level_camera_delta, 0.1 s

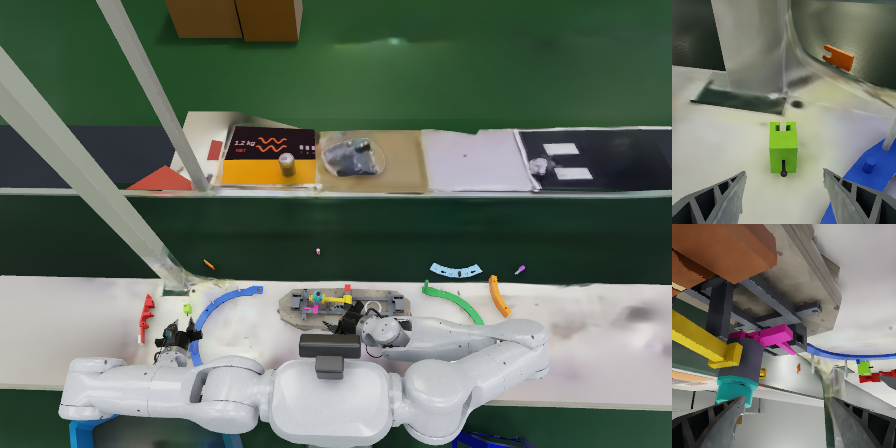R -51 1176 409, -71 55 44, -53 -1 -85, 45. L -531 1272 425, -17 50 85, 98 0 20, 42. Camera 1317, -2 85 53, 100 2 0

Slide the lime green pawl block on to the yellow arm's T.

R500500500500500500501 L498510514500500499494
